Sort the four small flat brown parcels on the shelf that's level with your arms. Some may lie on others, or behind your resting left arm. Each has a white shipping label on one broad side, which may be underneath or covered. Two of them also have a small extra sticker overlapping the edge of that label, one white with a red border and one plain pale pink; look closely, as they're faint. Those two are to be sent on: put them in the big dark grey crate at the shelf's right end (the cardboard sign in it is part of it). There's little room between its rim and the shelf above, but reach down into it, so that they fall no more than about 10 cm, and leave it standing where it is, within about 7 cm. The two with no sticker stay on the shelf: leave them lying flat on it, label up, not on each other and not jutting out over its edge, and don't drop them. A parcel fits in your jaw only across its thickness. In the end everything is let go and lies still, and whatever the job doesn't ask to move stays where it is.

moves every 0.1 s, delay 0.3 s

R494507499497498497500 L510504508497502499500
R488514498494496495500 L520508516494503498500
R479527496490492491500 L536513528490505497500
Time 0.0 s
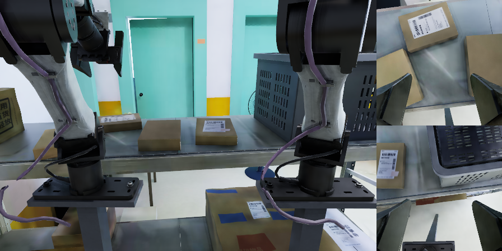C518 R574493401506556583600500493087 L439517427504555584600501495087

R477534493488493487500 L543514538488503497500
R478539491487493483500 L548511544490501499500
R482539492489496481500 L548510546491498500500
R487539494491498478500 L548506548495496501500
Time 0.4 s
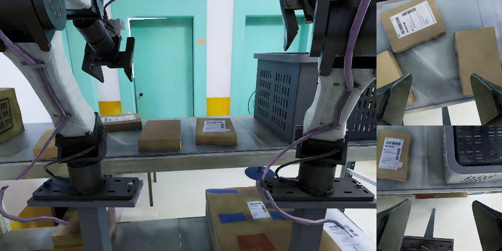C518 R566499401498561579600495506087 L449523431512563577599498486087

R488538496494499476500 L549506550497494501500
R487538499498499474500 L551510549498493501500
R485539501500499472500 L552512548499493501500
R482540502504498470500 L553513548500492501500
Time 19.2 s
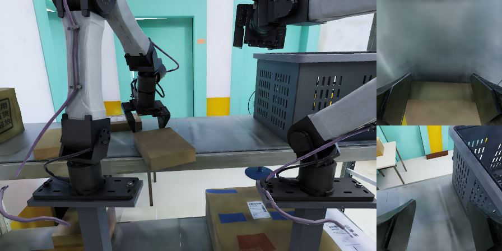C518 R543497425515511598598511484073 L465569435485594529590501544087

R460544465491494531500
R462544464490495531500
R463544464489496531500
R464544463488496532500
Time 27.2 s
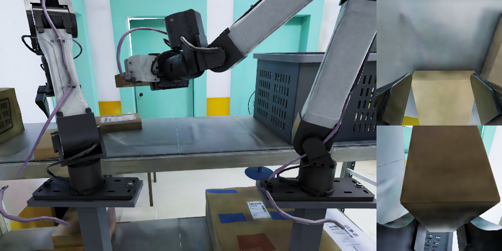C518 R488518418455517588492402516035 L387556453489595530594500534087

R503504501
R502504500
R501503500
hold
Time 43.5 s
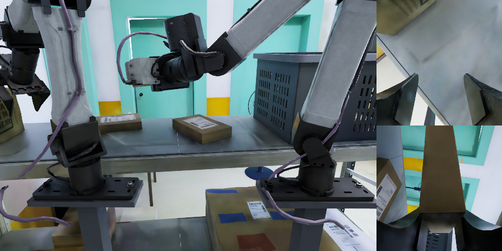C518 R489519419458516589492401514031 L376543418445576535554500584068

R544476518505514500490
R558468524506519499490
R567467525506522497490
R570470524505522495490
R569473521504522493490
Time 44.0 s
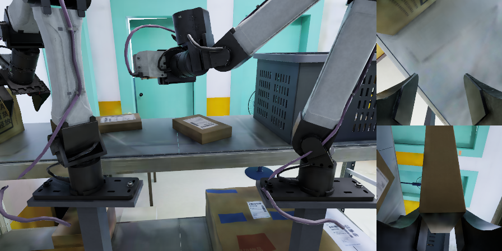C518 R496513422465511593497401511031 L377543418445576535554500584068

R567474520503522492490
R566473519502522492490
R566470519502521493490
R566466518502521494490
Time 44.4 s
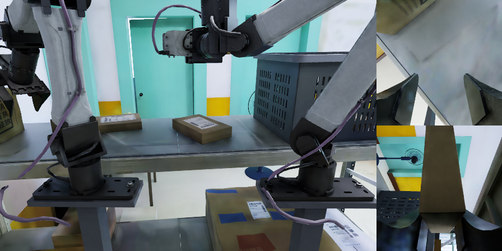C518 R519501431490501600502400501031 L377543418445576535554500584068

R566462517502520495490
R565465516501519496490
R565468516500518496490
R565475517499517497490
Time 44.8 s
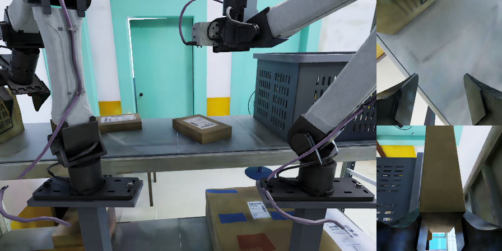C518 R544492437518496598498400497031 L377543418445576535554500584068

R564480519497515497490
R563492523494513499490
R562502527491511500490
R561515529489509504490
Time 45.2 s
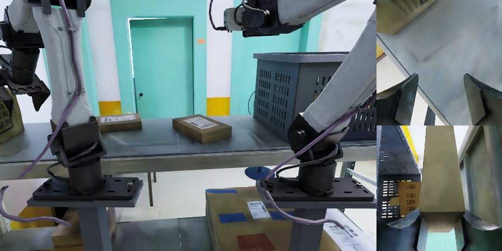C518 R570481440546491588496400492031 L377543418445576535554500584068

R561522530488508508490
R558533530487507513490
R557542529486507516490
R551555528483507519490
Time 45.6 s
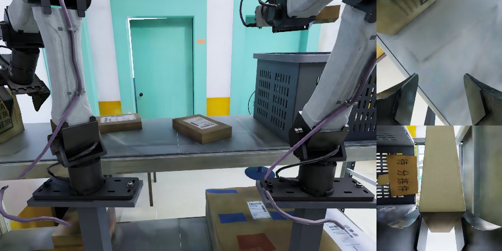C518 R596480443566495575495400497031 L377543418445576535554500584068

R548565526481507522490
R541574523480506523490
R537580519479506524490
R530586515478506524490
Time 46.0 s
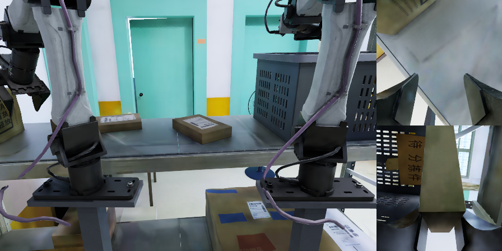C518 R616490448577512563508401509031 L377543418445576535554500584068

R527588512478506524490
R520582508480505522490
R516575504482504520490
R510559501486503517490
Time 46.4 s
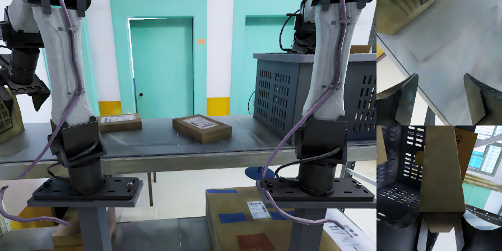C518 R630511453578537550528407526031 L377543418445576535554500584068

R507547501489503514490
R502532501493502511540
R499522501495501509540
R498517501496500507537
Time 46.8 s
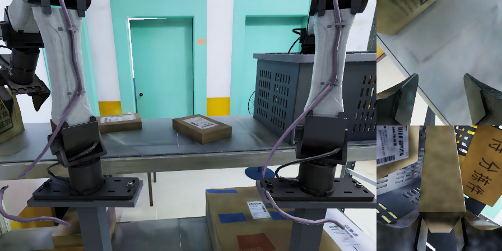C518 R636529454574556538543418538031 L377543418445576535554500584068

R498518500495500507505
R497518500495499507500
R497518500495499507500
R497518499495500506500
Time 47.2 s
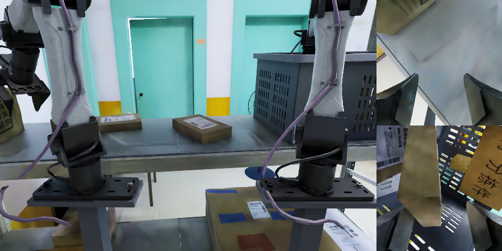C518 R637531454573558537545419538072 L377543418445576535554500584068

R497516498495500505500
R498511497496500504500
R499504498
hold
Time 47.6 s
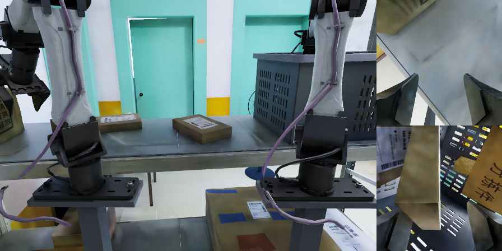C518 R636534455571561536548422539073 L377543418445576535554500584068

hold
hold
hold
R493491496
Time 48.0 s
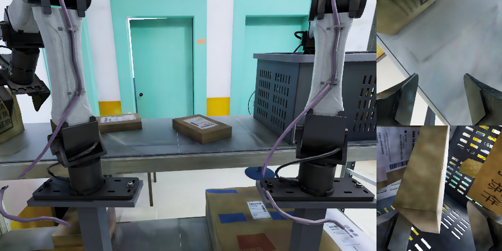C518 R636536454569564534550424542073 L377543418445576535554500584068

R486482492
R478472488
R473461484
R468439485509499493500
R467424485515498488500
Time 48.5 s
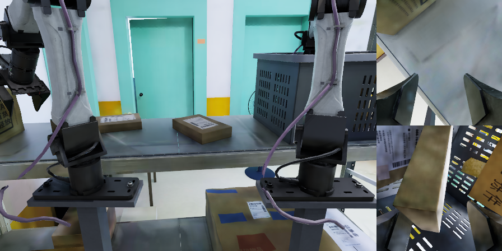C518 R635537453568566532552426543073 L377543418445576535554500584068

R468416484520497483500
R468418484523495481500
R466422486525493478500
R462423488526491476500
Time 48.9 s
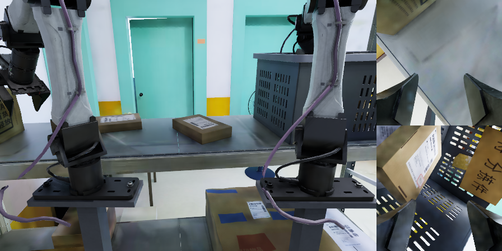C518 R625521451568561540547421539073 L377543418445576535554500584068

R453426487526489475500
R447429484525488475500
R439439480522487478500
R435447476519486480500
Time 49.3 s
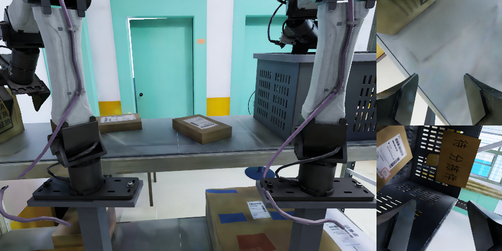C518 R613502447571538559530408525073 L377543418445576535554500584068

R432460472515485484500
R431471469511485487500
R433484467507484491500
R434494467503483493500
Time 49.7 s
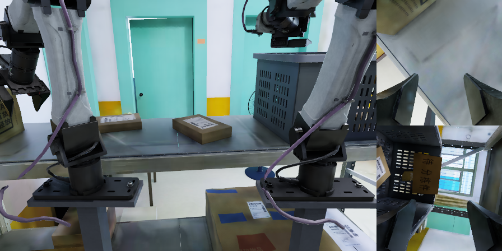C518 R591489444561514578508401512073 L377543418445576535554500584068

R436505466499483495500
R438513467496482495500
R443522467493482495500
R447528468491483494500
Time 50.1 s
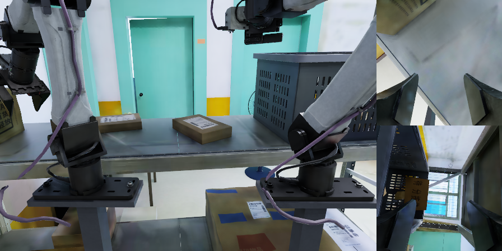C518 R565484437540505592498400506073 L377543418445576535554500584068

R461527472491487495500
R472524476493490496500
R490518484495496498500
R501513489
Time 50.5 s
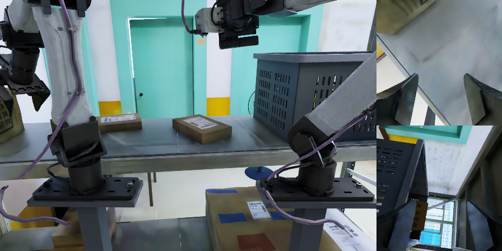C518 R541488428514509599491401511073 L377543418445576535554500584068

R508509492
R508506493
R508505493
R508504494
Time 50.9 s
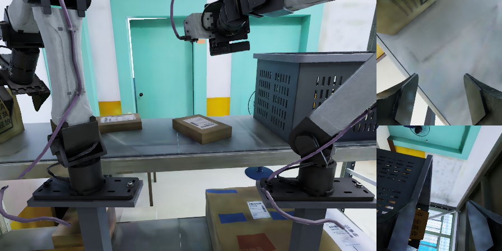C518 R535492425506515599488402515073 L377543418445576535554500584068

R506503495
R504502497
R501502498
hold
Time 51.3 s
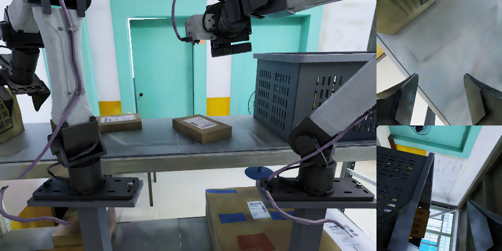C518 R536493424508515599488402515073 L377543418445576535554500584068

hold
hold
hold
hold
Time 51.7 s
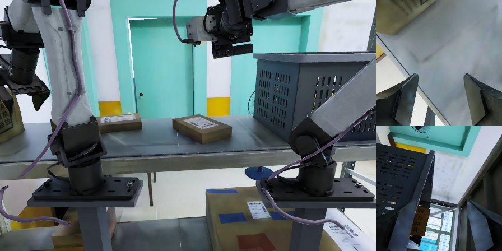C518 R537493423509515599488402516073 L377543418445576535554500584068

hold
hold
hold
hold
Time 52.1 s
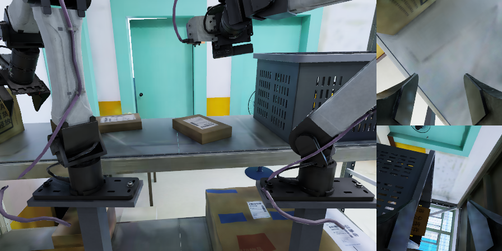C518 R537493423509514599488402515073 L377543418445576535554500584068

hold
hold
hold
hold
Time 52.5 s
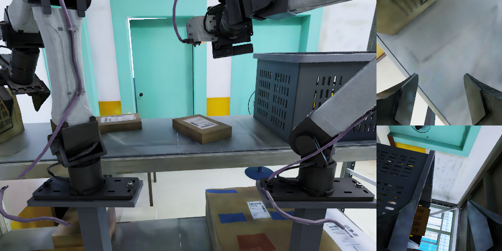C518 R537493423509514599488402515073 L377543418445576535554500584068

hold
hold
hold
hold
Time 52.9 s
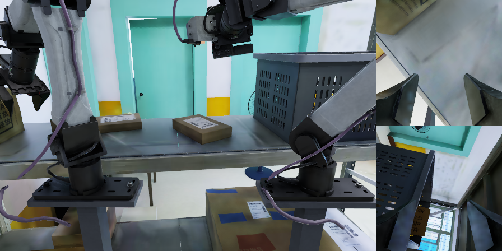C518 R537493423509514599488402515073 L377543418445576535554500584068

done
